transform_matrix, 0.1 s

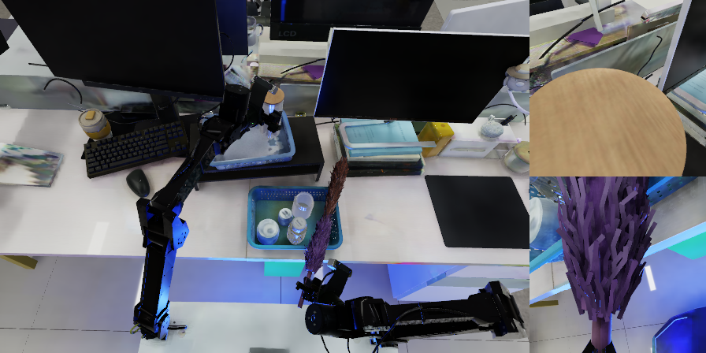R 115 -97 80, 66 37 -65, -20 -76 -62, 3. L 559 14 273, 71 -56 -42, -62 -79 1, 66. Camera -88 29 953, 52 0 -85, 2 -100 2
right matrix: 0.725 -0.196 0.660 0.115 -0.541 -0.756 0.368 -0.097 0.427 -0.624 -0.654 0.080; gripper: 0.003
left matrix: 0.340 -0.616 0.711 0.559 -0.251 -0.787 -0.563 0.014 0.906 0.013 -0.422 0.273; gripper: 0.066

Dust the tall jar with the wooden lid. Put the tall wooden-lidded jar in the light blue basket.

right matrix: 0.741 -0.208 0.639 0.111 -0.543 -0.746 0.386 -0.095 0.396 -0.633 -0.665 0.077; gripper: 0.038
left matrix: 0.344 -0.567 0.749 0.575 -0.232 -0.824 -0.517 0.018 0.910 0.004 -0.415 0.245; gripper: 0.024
